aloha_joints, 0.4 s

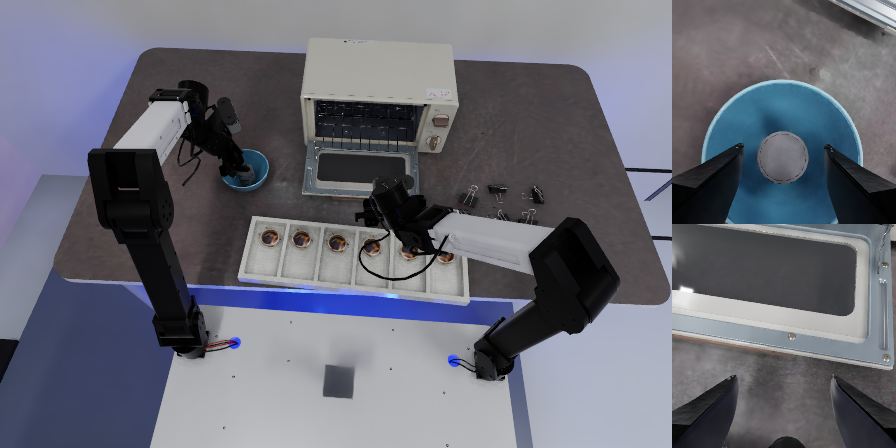R joints 44 88 46 -6 26 24, 327 -90 71, 71 11 -69, 16 -99 1, 58. L joints 4 111 88 -55 26 64, 412 261 92, 22 -41 -88, -89 -46 -1, 50. Camera -175 11 857, 49 2 -87, 6 -100 2
[0.077, 1.934, 1.532, -0.962, 0.452, 1.117, 0.57, 0.776, 1.528, 0.804, -0.103, 0.450, 0.422, 0.66]

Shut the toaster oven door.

[0.077, 1.934, 1.532, -0.962, 0.452, 1.117, 0.57, 0.700, 1.449, 0.702, -0.058, 0.510, 0.484, 0.66]
